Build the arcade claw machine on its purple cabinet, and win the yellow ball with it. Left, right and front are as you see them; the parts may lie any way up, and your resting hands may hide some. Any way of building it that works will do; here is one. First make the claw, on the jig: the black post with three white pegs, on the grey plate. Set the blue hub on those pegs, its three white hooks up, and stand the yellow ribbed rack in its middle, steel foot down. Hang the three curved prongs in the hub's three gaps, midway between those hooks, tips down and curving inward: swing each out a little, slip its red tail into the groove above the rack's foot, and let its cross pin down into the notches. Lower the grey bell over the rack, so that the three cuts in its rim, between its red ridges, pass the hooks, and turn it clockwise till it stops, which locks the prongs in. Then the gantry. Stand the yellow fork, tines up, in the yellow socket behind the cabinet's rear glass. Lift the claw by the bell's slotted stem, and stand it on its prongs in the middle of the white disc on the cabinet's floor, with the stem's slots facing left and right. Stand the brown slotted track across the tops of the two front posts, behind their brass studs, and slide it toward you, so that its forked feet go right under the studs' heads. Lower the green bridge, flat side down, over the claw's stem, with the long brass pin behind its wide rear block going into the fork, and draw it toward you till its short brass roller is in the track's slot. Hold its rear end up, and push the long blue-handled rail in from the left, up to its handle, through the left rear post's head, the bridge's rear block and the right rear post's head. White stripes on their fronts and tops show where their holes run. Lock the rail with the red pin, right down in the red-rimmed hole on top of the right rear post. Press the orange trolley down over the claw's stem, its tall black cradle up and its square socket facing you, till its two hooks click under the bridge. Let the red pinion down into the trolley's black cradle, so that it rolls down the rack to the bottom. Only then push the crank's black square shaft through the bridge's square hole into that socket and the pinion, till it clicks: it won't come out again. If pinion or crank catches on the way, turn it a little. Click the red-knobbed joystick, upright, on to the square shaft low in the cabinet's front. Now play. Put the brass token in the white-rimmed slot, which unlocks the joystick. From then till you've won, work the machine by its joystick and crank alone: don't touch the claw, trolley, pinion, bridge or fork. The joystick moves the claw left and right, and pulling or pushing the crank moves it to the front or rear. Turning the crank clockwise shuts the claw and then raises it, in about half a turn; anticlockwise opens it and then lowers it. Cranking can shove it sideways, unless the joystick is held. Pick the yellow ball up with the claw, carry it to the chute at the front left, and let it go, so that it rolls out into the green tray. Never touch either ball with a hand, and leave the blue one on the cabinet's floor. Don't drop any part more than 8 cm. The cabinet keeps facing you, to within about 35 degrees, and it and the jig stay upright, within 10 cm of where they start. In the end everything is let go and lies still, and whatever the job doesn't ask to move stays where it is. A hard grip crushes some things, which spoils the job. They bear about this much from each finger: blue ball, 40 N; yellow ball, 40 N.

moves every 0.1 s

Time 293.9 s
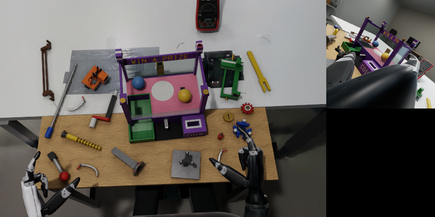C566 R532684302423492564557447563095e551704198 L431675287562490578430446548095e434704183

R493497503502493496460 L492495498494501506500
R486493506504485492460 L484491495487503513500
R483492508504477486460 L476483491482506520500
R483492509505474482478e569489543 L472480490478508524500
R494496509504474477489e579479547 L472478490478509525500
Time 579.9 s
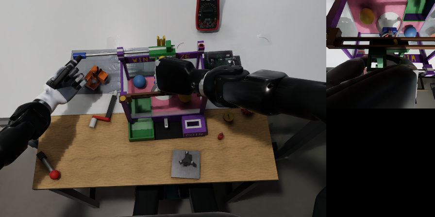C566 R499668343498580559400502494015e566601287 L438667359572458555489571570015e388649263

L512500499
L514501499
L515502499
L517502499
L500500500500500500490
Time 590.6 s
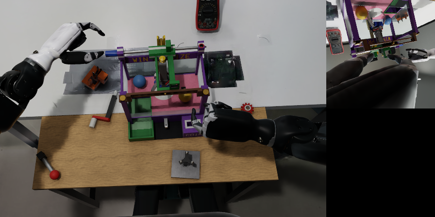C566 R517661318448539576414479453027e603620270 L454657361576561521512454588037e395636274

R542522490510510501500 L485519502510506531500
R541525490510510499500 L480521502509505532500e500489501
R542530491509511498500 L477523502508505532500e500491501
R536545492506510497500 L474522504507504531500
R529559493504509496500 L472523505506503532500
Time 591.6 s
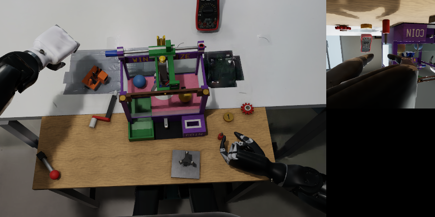C566 R539698313469524592405500468027e613658246 L426677365482593532561485578037e399624277

R491541492498499498500 L496519507504501530500
R489524503e484530493 L518520505505501525500
R488513511e483527496 L534520503506500521500
R492508506 L544519498507499514500
R494506499 L546517494508498509500e527523511
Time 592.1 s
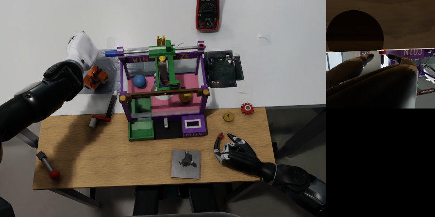C566 R536708316470526592405501469027e607669244 L432685369445574538559502581037e411625284

R496503496 L536512493507497505500e518523507
R497502497e495513489 L528512491504496501500
R497502497e494516486 L521505494504496501500
R497504495 L522501495504498501500
R498505495 L521501496e506514501
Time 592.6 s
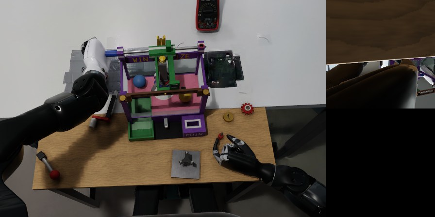C566 R536709315469526592405501468027e606673241 L438687367434565538548498588037e417633286

L522502497500504498500e503510500
L523503497499506498500
L522502498500506499500
L522502498500506499500
L522502498500506499500
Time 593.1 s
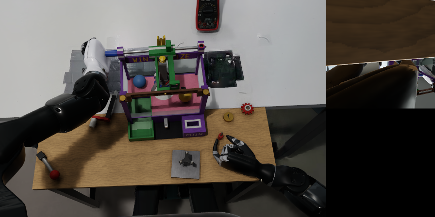C566 R535709315469526591405501467027e606674241 L438687366434565537547497588037e416635285

L522501498500506499500
L522501498500506499500
R499500503 L518503498500506499500
R498501505 L514504498500506499500
R497502506 L512504499500506499500
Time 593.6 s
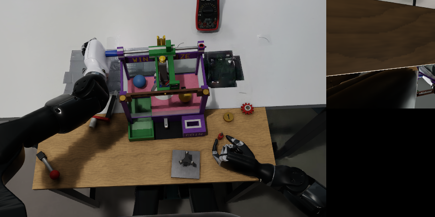C566 R535710315469526591405501467027e605674241 L438688366435566538548497588037e416635285

R498501505e491512495 L510503499500505499500e495515496
R498500505e490514493 L506503499499505499500e493518495
R498502504 L504506498499503498500
R497506503499500501500 L501505499
R498503504 L499503499
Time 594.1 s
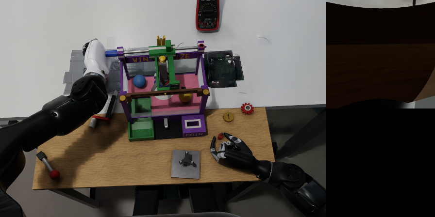C566 R534711317468526591406501467027e602678240 L439688367437566540551496586037e414639284

R499500503e494506498 L501502499e497511496
R499498502e496505497 L501502500e498511497
L502504498
L502503499
L502502499
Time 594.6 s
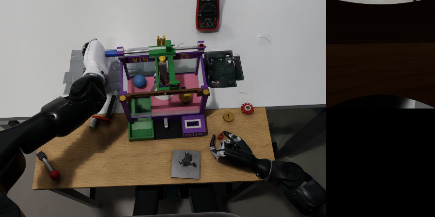C566 R534710318468525591406501467027e601680239 L439688367438566541552496585037e413642283

L503502499
L502501499
hold
hold
R502499501500500500470
R503498502500500500470
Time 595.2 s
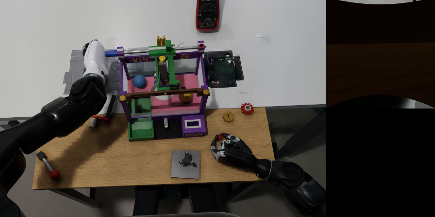C566 R534710318468525591406501467012e601680239 L439688366438566542553496585037e413642283

R503498502500500500491
R502499502500500500493
R501499501500500500493
R501500501500500500493
R502500501
R502500501
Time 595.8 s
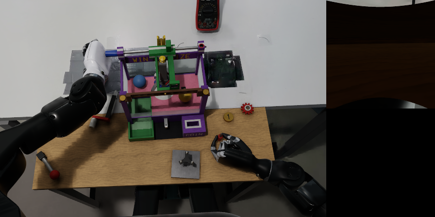C566 R534710318467526591406501466012e601679239 L439688366438566542553496585038e413642283

hold
hold
R501491501 L495504501
R501483501 L490507501
R499468506499502506493 L493510501502502499500
R498458512499504511493 L496511502503504498500e492522491
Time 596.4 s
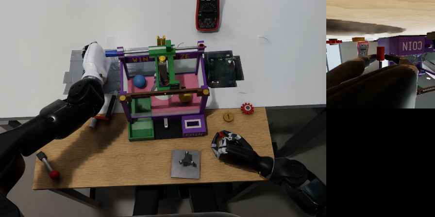C566 R533703319468526591405494468012e602678240 L438691367439565545555495583038e411644282

R496451522498507520493e493505504 L501513501504506497500e492527489
R495449529496510527493e484513506 L504518499504506495500
R496450531494510532493 L502514498502504497500
R496453529493509533493 L499505500
R501454530493509533493 Le500511496
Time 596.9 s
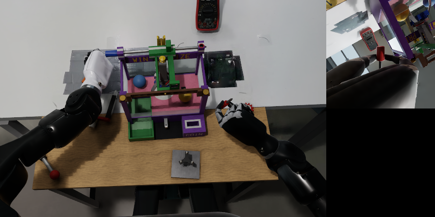C566 R534680333472522593416447487012e595682243 L439695367444565551561490579038e409652278

R503457529493508534493 L499498502e501512496
R505462528492506534493 L499502500
R505465526491505534493 L500504499
R506469524490504534493
R505472523490503534493
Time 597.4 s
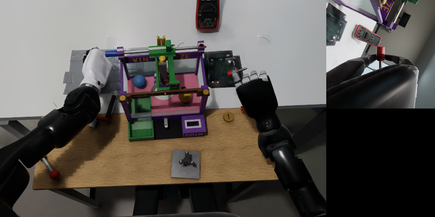C566 R539663347470522593460409509012e584687249 L438695367445566551560489579038e409654277

R504477522489501533493 Le502511496
R503479521489500534493 Le502512496
R501483519489499534493 L500503498
R499486518489498534493 L499502499
R496489517489496534493
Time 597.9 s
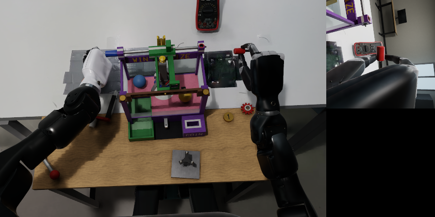C566 R542657355458521588511405528012e571689254 L439695367445566551560489579038e410657276

R494490517489495533493
R489492515489494533493
R485492514489492533493
R480493511488490533493 Le502508497
R478492510488490532493e460495512 Le502508497
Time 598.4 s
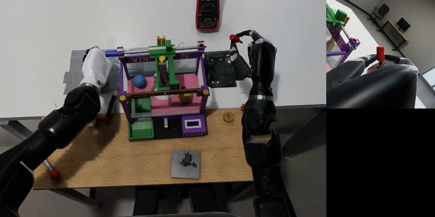C566 R537655363437509577557438554012e556688260 L439695367445565552560489579038e410658276

R473490508490488532493e458494511 L501502499
R468488506490487533493
R465486504490486532493
R465482502491485532493
R466488500493485529493
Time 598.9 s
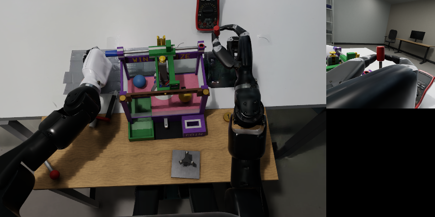C566 R525651365424486563565482574012e540685264 L439695367445566552560488579038e410659276

R468495498494486525493
R480509498496492514493
R491517498499497504493
R498512498
R499508499
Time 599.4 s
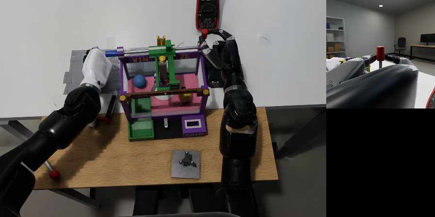C566 R518654365421474556558500582012e534684264 L439695367445565552560489579038e410659276

R499501499
R498498499
R498498498
R498498498
R499499499
hold
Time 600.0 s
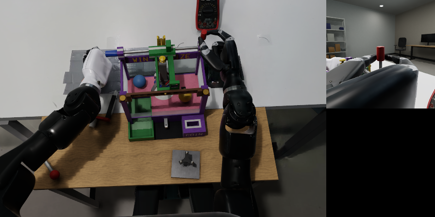C566 R517654365421473555557500582012e534684263 L439695367445565552560489579038e410659276

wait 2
R501501499
R501502498
R501505499
R500507499
R499506500
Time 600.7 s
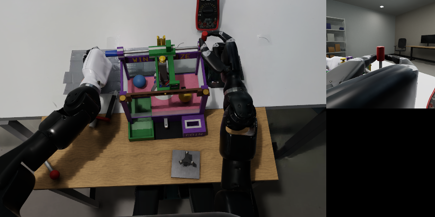C566 R517655364421473555557499582012e535685263 L439695367445565552560489579038e410659276

R499508500
R500508500
R500510501
R500510501
R500513501
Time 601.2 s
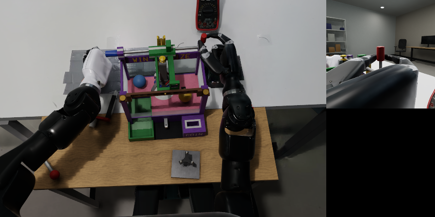C566 R517657364421472554557498582012e535686262 L439695367445565552560489579038e410659276

R500514501e508504497
R500500500500500500493
R500500500500500500493
hold
R501502501
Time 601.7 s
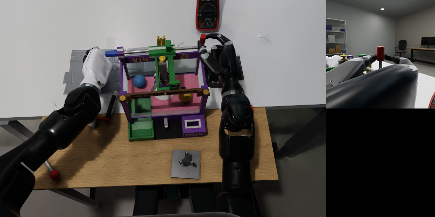C566 R517657364421470554557498582012e536686262 L439695367445565552560489579038e410659276

R501502501
R502502502497501499493
R503501503496501498493
R502504502497501499493
R500506501
R500508501
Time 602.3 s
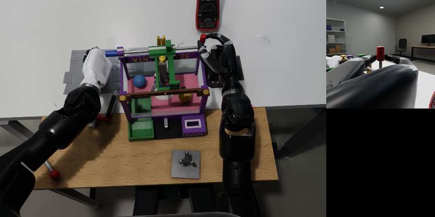C566 R517657364421472555557500582012e536686262 L439695367445565552560489579038e410659276

R500510501
R500511501
R501512501
R501513501e507503498
R501510500e508503498
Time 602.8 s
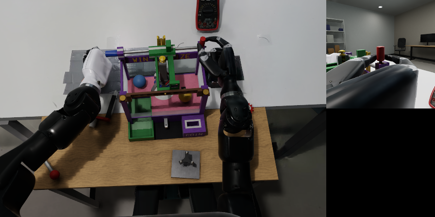C566 R517661364422472556558501582012e537687261 L439695367445565552560489579038e410659276

R500509500
R500507500
R500506500
R500503500
R500503500
R500503500
R499503500
R499503500
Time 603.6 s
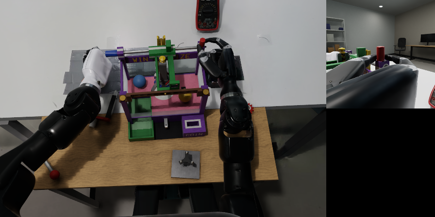C566 R517662364422472556558500582012e538687261 L439695367445565552560489579038e410659276

R500503500
R500502500
hold
R501502500499500500526
R502502500499500500526
R502502500499500500516
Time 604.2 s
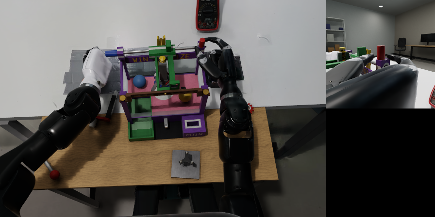C566 R517662364422472556558501582026e538687261 L439695367445565552560489579038e410659276

R502501501500501500505
R505498499
R509495496
R512493493
R512491493
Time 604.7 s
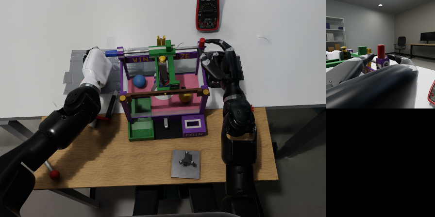C566 R518662363422474556558501582027e539688260 L439695367445565552560489579038e410659276

R511489493
R509490495
R508490495
R508491496e509501499
R508490496e510501500
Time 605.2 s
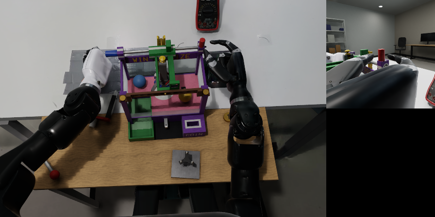C566 R522660360422473556557502582027e541690259 L439695367445565552560489579038e410659276

R508492496
R507492497
R504493499
R502494500
R501494500
R501494500
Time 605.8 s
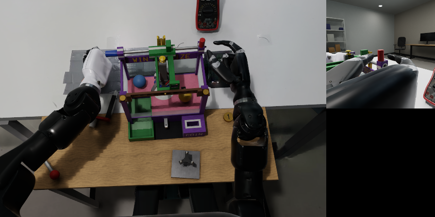C566 R524659359422473556558501582027e543690258 L439695367445565552560489579038e410659276

R501494500
R501495500
R501497501
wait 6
L506507499
L512513498
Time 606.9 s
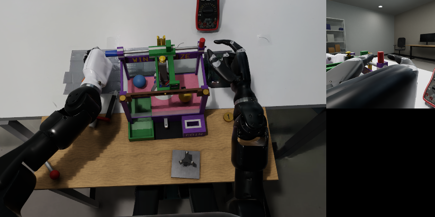C566 R524658359422473556558501581027e543690258 L439695367444565552560489579038e411659276

L512512498
L509512498
L506512499
L505510499e508512497
L505509499e507512496
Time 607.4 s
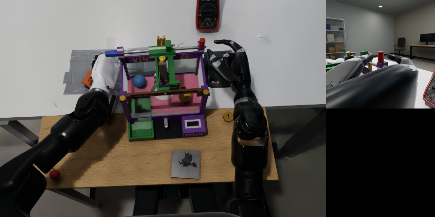C566 R524658359422473556558501581027e543690258 L443701367444565552560489579038e415664275

L503510499
L501510499
L502509499
L502508500
L502508500
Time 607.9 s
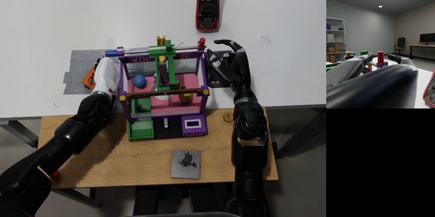C566 R524658359422473556558501581027e543690258 L444705366444566551560489579038e417667275

L501506500
L501503500e503507497
Le503506497
L502502499
hold
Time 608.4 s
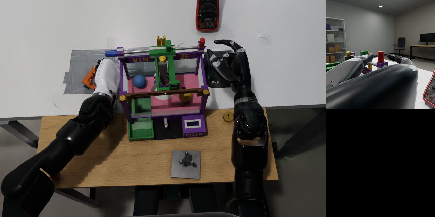C566 R524658359422473556558501581027e543690258 L444706366444565551560489579038e418669274

hold
hold
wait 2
L499500499500500500460
L497499499500500500460
L497499499500499500482
